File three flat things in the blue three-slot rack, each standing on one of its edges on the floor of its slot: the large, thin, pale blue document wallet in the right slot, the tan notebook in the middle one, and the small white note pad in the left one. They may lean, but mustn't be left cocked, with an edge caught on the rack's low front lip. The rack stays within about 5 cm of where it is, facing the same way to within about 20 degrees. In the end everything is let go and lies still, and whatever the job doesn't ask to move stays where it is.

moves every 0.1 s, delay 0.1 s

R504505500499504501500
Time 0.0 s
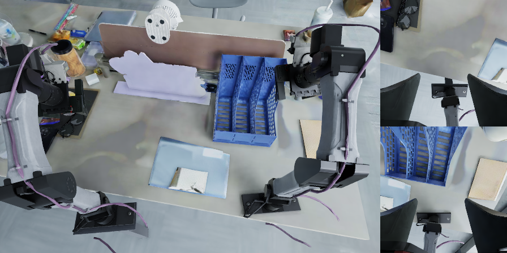C560 R576647365496588548600499509087 L399649353498589545600498509087

R507509501498509502500
R512516501496515503495
R516519502496520505495
R519523502495524505494
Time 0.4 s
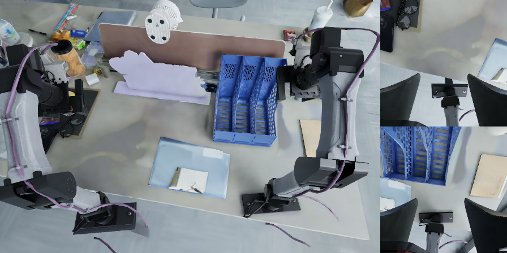C560 R578650365498589545600501501084 L399649353498589545600498509087

R520524502495525505500
R520526502495526506494
R520527501495527506500
R520527501495527506494
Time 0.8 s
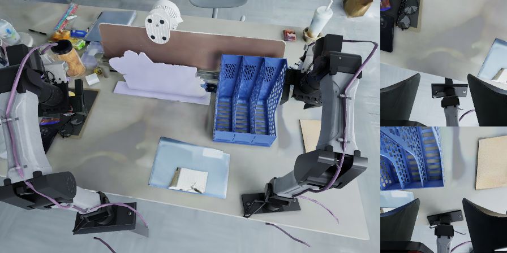C560 R584659365504592540597506477077 L399649353498589545600498509087

R520528501495527505500
R520528501495527505495
R520529500494528505500
R520529500495528505495
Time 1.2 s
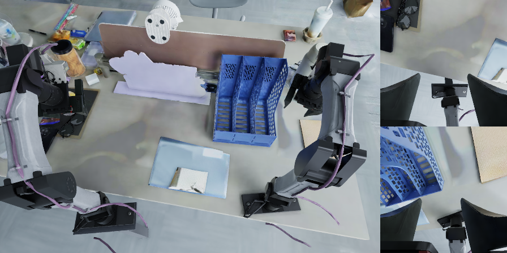C560 R590668366508594532587509452071 L399649353498589545600498509087

R520529500495528505500
R520529499495528505494
R520529499495528504500
R519530498495527504495
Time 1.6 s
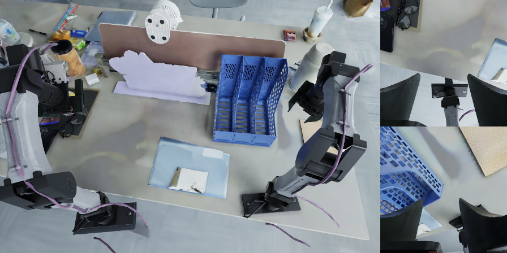C560 R596677366511597523570509430064 L399649353498589545600498509087

R519530498495527504500
R520531498495528504500
R520531498495528504500
R519532497495528504500
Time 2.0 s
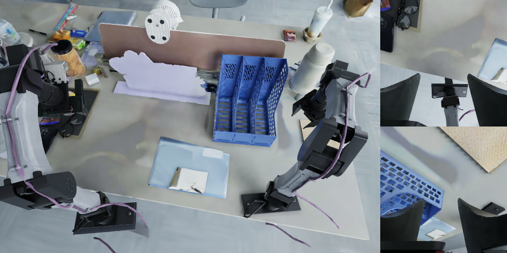C560 R602687365511598515549508413061 L399649353498589545600498509087

R519532496495528504500
R519532496495528504500
R519532496494528504500
R518533496494527503500
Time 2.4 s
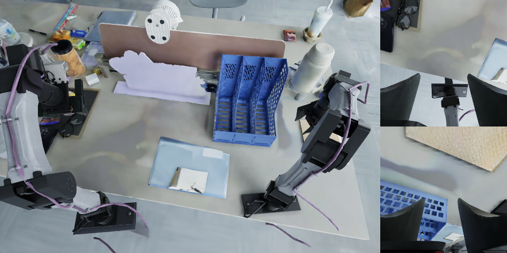C560 R608697364509599506523504403061 L399649353498589545600498509087

R517534496495526503500
R515535496496521502500
R512534496496517501500
R508526496497511501500
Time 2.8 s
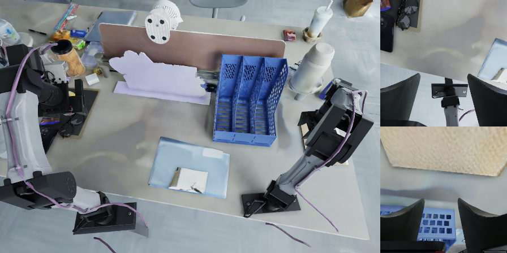C560 R613708364506600500499500400061 L399649353498589545600498509087

R505522496497507500500
R505520497498505499500
R504519497498503499500
R503516496498503500500
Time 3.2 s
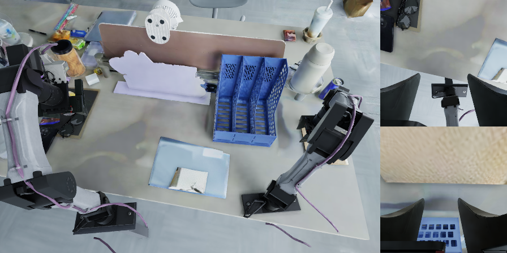C560 R614715364505600499493500400061 L399649353498589545600498509087

R503514496498502500500
R503513497
R502513497
R502511497
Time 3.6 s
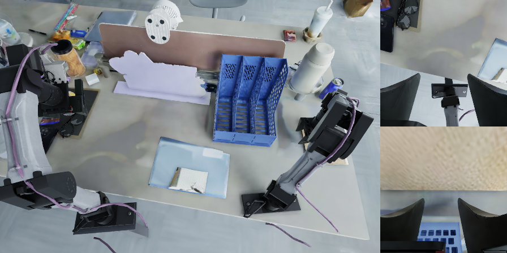C560 R614718364505600499492499400061 L399649353498589545600498509087

R502510497
R502510498
R502509497
R502508497
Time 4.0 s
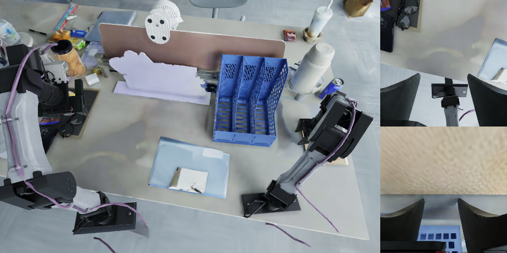C560 R614720364505600499492499400061 L399649353498589545600498509087

R502508497
R502508497
R502508497
R502508497
R501508496
R501508496
R501508496
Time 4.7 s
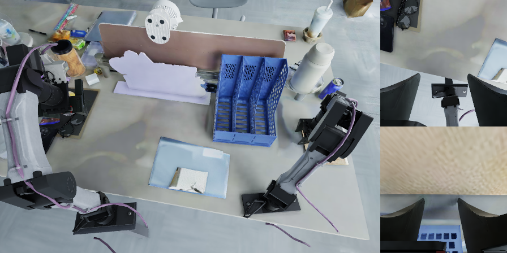C560 R614720364505600499492500400060 L399649353498589545600498509087

R501508496497501499500
R501508496497501499500
R504507496
R507506495
R512506495
R517505494
R523504494497500498500
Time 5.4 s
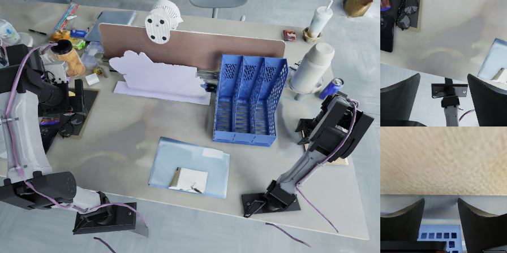C560 R615720364503600500491501400060 L399649353498589545600498509087

R527503493496500497500
R529503492496499496500
R530503492496499495500
R533503491496499495500
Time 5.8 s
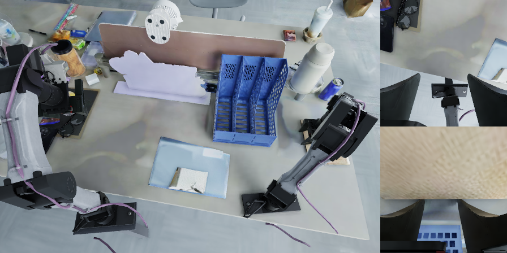C560 R619720364500600501490501400060 L399649353498589545600498509087

R534503491496499495500
R535503491496498494500
R534504491496498494500
R534504491496498494500
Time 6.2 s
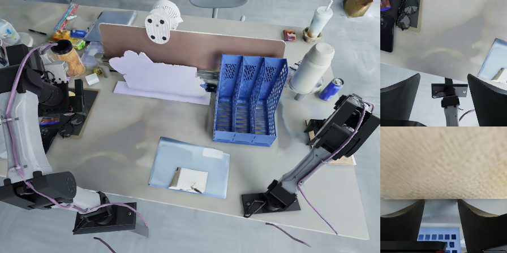C560 R625720363500600501490501401060 L399649353498589545600498509087

R534504491496498495500
R534504491496498495500
R531504491496498495500
R527504491496498495500
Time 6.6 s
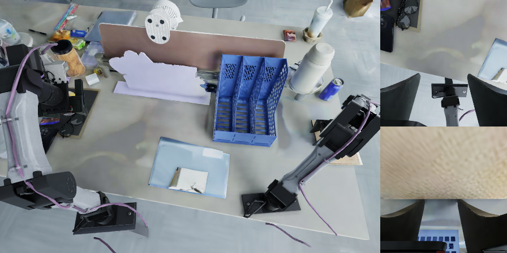C560 R631720363500600501490501400060 L399649353498589545600498509087

R524504492496498495500
R524504492496498495500
R524504492496499495500
R524504492496499495500
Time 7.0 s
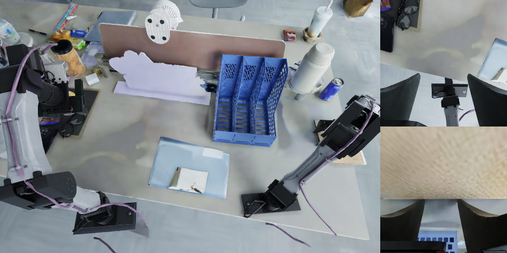C560 R635720362500600501492501400060 L399649353498589545600498509087

R523504492496499495500
R522504492496499495500
R519505493496500495500
R517505493496500495500
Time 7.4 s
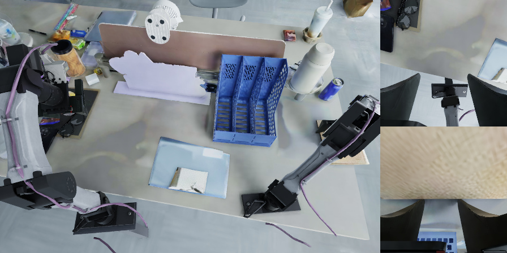C560 R637720362501600501492501400060 L399649353498589545600498509087

R516505493496500495500
R516505493496500495500
R516505493496500495500
R516505493496500495500
R516505493496500495500
R516505493496500495500
R512503494496500495500
R509502495496500495500
R504499497496500495500
R498495498496500495500
R496485498496500495500
R493474499497500496500
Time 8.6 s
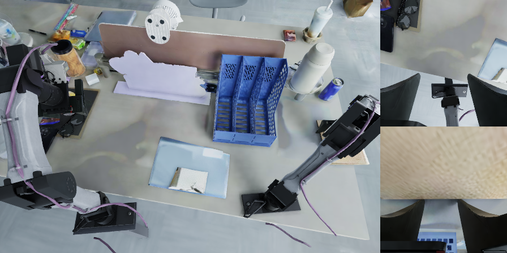C560 R637720362501600500492501400060 L399649353498589545600498509087

R500464498501499498500
R508454499507498498500
R527451499517497497500
R537454495523495498500
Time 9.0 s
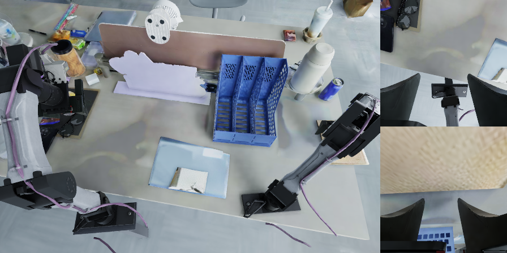C560 R636717359498600497492497400060 L399649353498589545600498509087

R529463496520495498500
R525469494520492499500
R526472494523490499500
R525473497522490499500
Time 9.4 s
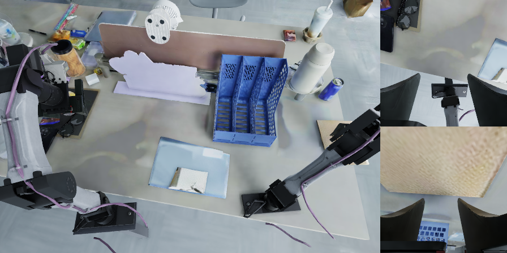C560 R646711354496599513492512401060 L399649353498589545600498509087

R528479489523491499493
R527485486524491500493
R521490491521491501495
R522491487523491500500
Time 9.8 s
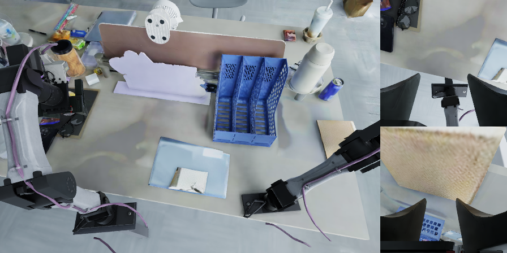C560 R656708347494595532494531405054 L399649353498589545600498509087

R523490485525491499500
R518489491522491498500
R520492486524493497494
R521493483527493496494
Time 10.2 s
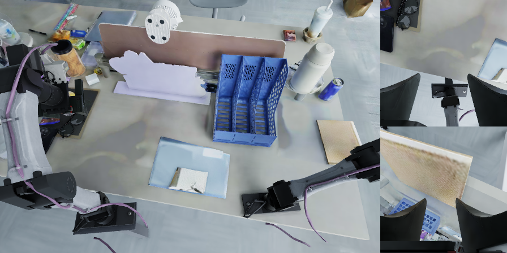C560 R663710339488587548495548412052 L399649353498589545600498509087

R516492492523493495500
R516495488525494494500
R516496486527495494500
R517501485531496493500
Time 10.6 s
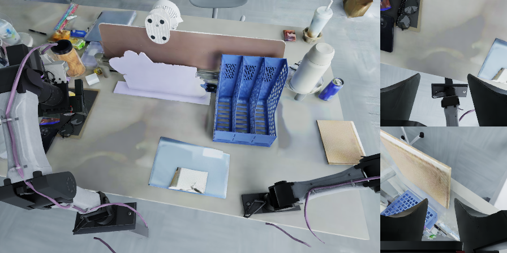C560 R667712332485575564496564423048 L399649353498589545600498509087

R517507482532497492500
R514508489533498490500
R514507497533499487500
R513502511531500487500
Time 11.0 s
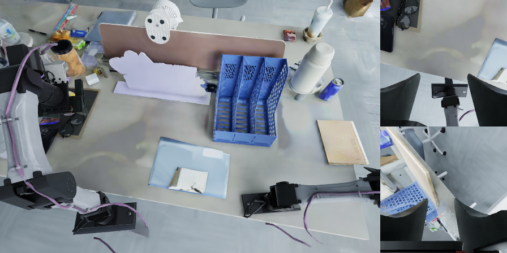C560 R669719324483555582492582444048 L399649353498589545600498509087

R513499523528501486500
R511492532522502488500
R510487535517502490500
R505484536513501494500
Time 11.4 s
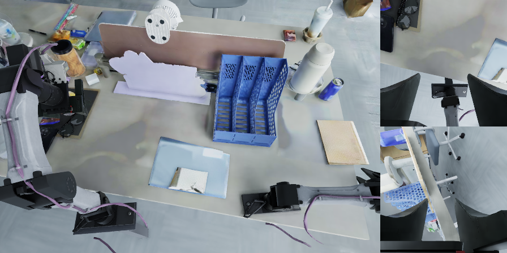C560 R671725328487536592498593464048 L399649353498589545600498509087

R503481527510501498500
R504478522507501499500
R506476519506502497500
R505475520505501497500
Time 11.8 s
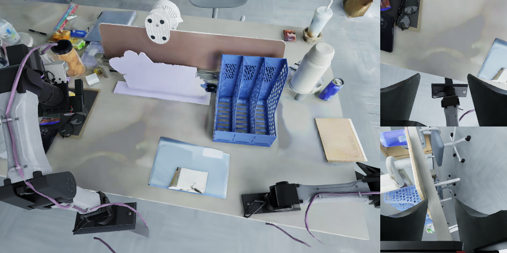C560 R670727334487531594500595469048 L399649353498589545600498509087

R504471519505501498500
R506467518505501496500
R507466514505501496500
R507467514504501496500
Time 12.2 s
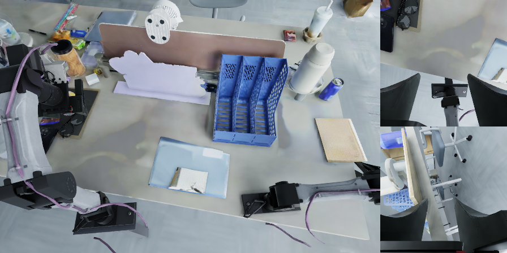C560 R669729338487530594498595469048 L399649353498589545600498509087

R507468515505501496500
R506467515505500496500
R506466513505500496500
R507467510505500495500
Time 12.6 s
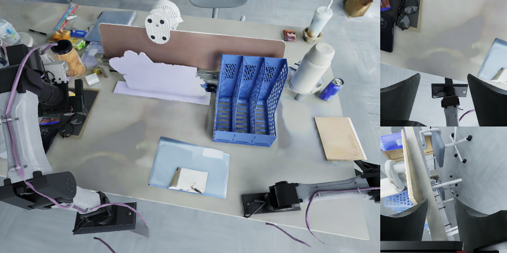C560 R668729340487531594496595468048 L399649353498589545600498509087

R507467509505500495500
R508467509505500494500
R508467509505500493500
R508467508505500493500
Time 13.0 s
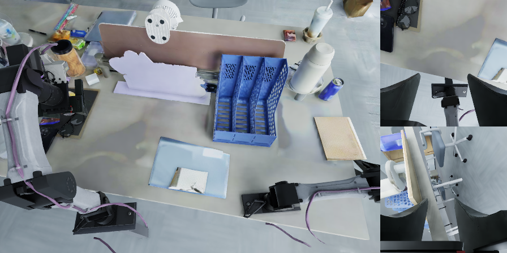C560 R668729340487531594495595468048 L399649353498589545600498509087

R507467508505500494500
R508467509505500494500
R508468509505500493500
R508468508505500493500
R507467508505500494500
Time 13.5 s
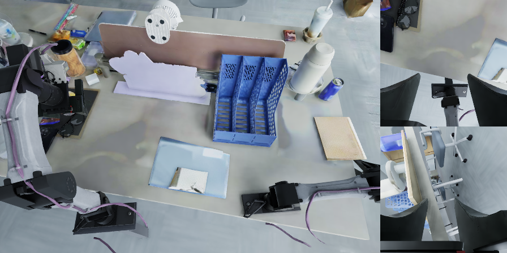C560 R668729340487531594495595468048 L399649353498589545600498509087

R507467509505500494500
R508467508505500493500
R508467508505500493500
R508467508505500493500
R507468508505500493500
R507468508505500494500
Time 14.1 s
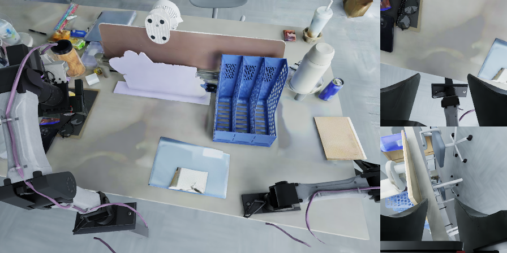C560 R668728340488531594495595468048 L399649353498589545600498509087

R507467508505500494500
R508468508505500494500
R508468508505499493500
R508468508505499493500
R509468508505500493500
R510469508505500492500
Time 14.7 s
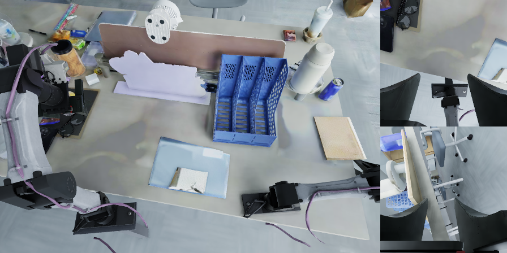C560 R668728340487531594494595468048 L399649353498589545600498509087

R510469508505500492500
R509468508505500493500
R509468508505500493500
R509468508505500493500
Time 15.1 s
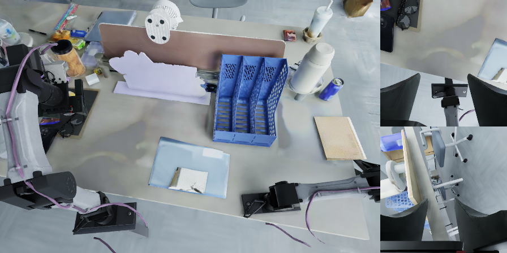C560 R668728340487531594495595468048 L399649353498589545600498509087

R509469502505500493500
R510469496505500493500
R513471490505499492500
R514476488505499490500
R514486486505500489500
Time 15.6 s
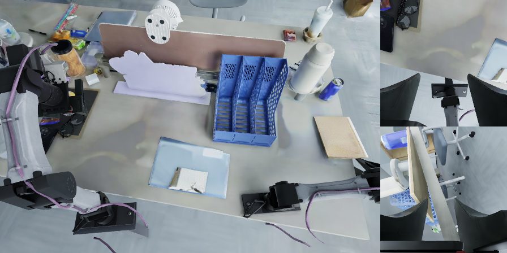C560 R668723338486530594494595469048 L399649353498589545600498509087

R510493490504500492500
R509493493504499493509
R509492495503499493509
R510493494503499492505
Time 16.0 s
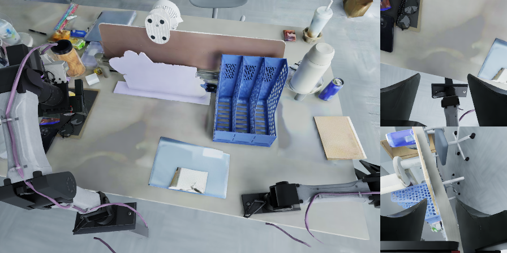C560 R670722334486529595496595470053 L399649353498589545600498509087

R509493493503499494500
R508494494502500494500
R508495495502499493500
R507493496502499494500
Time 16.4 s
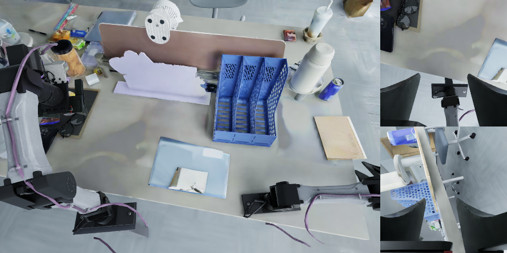C560 R671722332485528595497596471056 L399649353498589545600498509087

R507494497502499494500
R506495498502500494500
R506495499502500495500
R506494500502501496500
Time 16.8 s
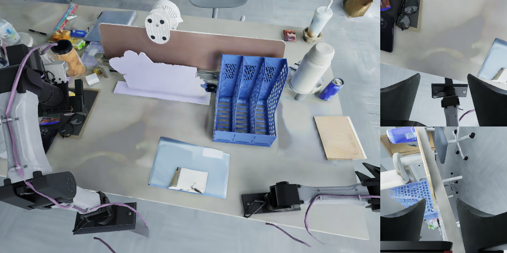C560 R671722331484528595499596472056 L399649353498589545600498509087

R506494501502501496500
R505494501502501497500
R505493501502501497500
R505494501502501497500
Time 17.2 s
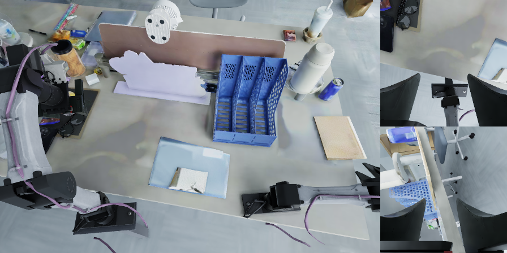C560 R672722331484528595500596472056 L399649353498589545600498509087

R505494501502501497500
R505494501502501497500
R505493501502501497500
R505493501502501497500
R505494501502501497500
R505494501502501497500
R505494501502501497500
R505493501502501497500
R505494501502501497500
R505494501502501497500
R505494501502501498500
R504494501
R504495501
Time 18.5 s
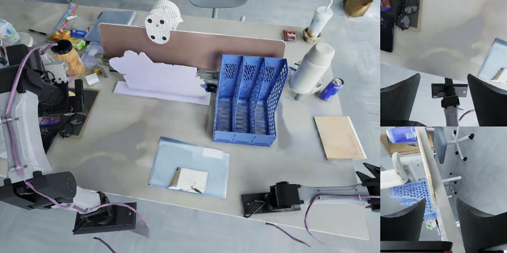C560 R672721331485528595501596472056 L399649353498589545600498509087

R503495501
R503495501
R503495501
R503495501
R503493505502501499510
R502491509501501498510
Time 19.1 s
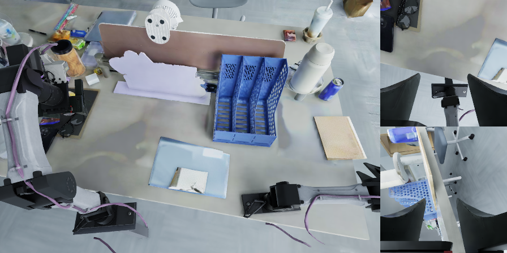C560 R672721331485528595501596472058 L399649353498589545600498509087

R501491516501501499510
R498486522501501501505
R498477528
R499470530
